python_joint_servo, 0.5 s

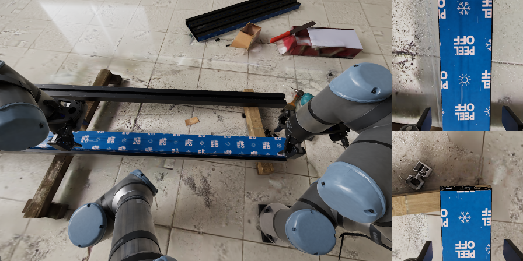R joints -50 -54 -127 -88 91 130, 270 -273 248, 0 2 -100, -100 1 0, 82. L joints -47 -55 -125 -89 91 133, 273 409 259, 0 1 -100, -100 0 0, 82. Camera 72 11 774, 41 1 -91, 3 -100 0
right.servo_j([-0.870, -0.935, -2.223, -1.538, 1.584, 2.273])
right.gripper.move(0.082)
left.servo_j([-0.812, -0.965, -2.181, -1.554, 1.584, 2.327])
left.gripper.move(0.082)

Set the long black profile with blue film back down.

right.servo_j([-0.869, -0.939, -2.321, -1.437, 1.584, 2.273])
left.servo_j([-0.810, -0.973, -2.276, -1.452, 1.584, 2.329])
